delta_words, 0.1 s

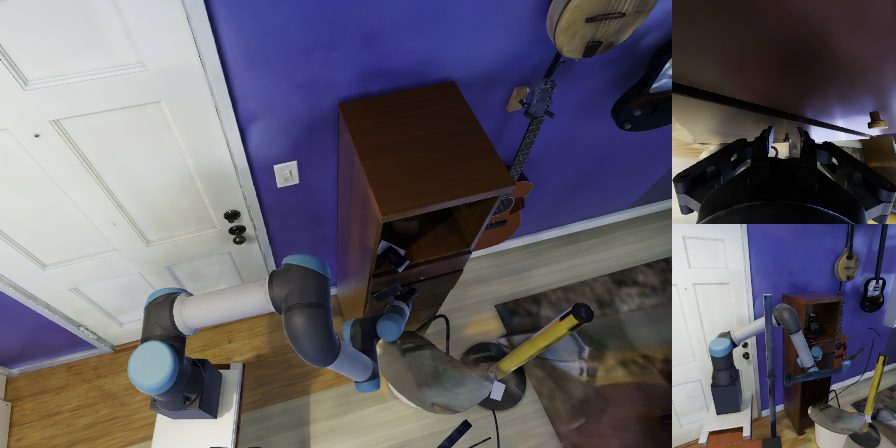R 253 1466 589, 32 68 66, 79 -58 21, 33. Camera 1325, 0 86 51, 100 0 0

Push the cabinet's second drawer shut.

R left 5 down 4 away 12 tipaway 0
